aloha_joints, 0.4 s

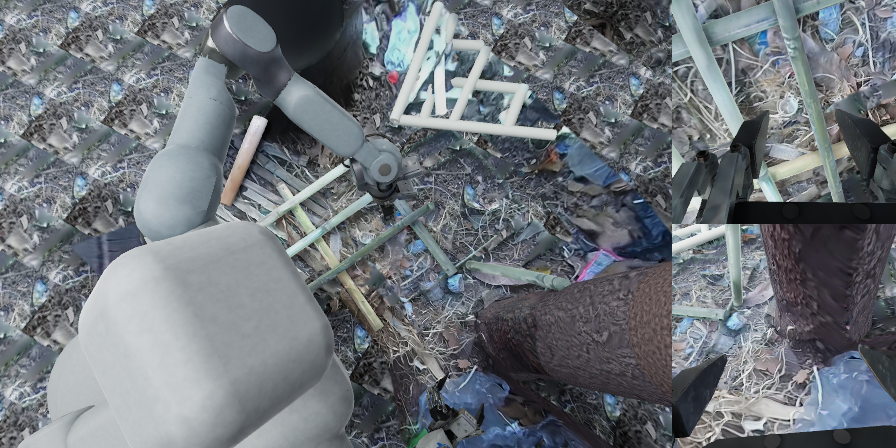R joints -121 50 41 115 32 -1 -7, 297 -312 221, 79 24 -56, 28 -96 -3, 101. L joints -8 -41 79 -102 -129 33 -42, 382 148 176, 4 -16 -99, -25 -96 14, 53. Camera 108 -55 1352, 13 21 -97, 84 -54 0
[-0.137, -0.709, 1.371, -1.777, -2.246, 0.583, -0.726, 0.53, -2.116, 0.875, 0.723, 2.001, 0.564, -0.013, -0.123, 1.00]

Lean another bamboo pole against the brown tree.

[-0.198, -0.717, 1.466, -1.724, -2.447, 0.579, -0.808, 0.53, -2.116, 0.875, 0.723, 2.001, 0.564, -0.013, -0.123, 1.00]
